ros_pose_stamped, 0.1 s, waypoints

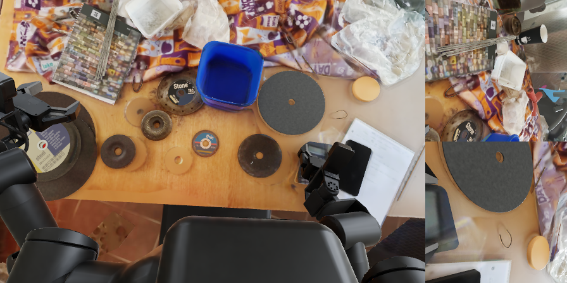R 287 -281 44, 67 -19 -71, -27 -96 0, 67. L 358 438 217, 75 -29 -60, -38 -93 -2, 107. Camera 154 35 849, 17 1 -99, 9 -100 0
right_pose: {position: {x: 0.2873, y: -0.2810, z: 0.0437}, orientation: {x: 0.917, y: -0.128, z: 0.375, w: 0.050}}
right_gripper: {position: 0.0668}
left_pose: {position: {x: 0.3578, y: 0.4380, z: 0.2169}, orientation: {x: 0.876, y: -0.175, z: 0.443, w: 0.078}}
left_gripper: {position: 0.1066}

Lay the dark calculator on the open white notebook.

right_pose: {position: {x: 0.2832, y: -0.3409, z: 0.0711}, orientation: {x: 0.916, y: -0.124, z: 0.378, w: 0.053}}
right_gripper: {position: 0.0494}
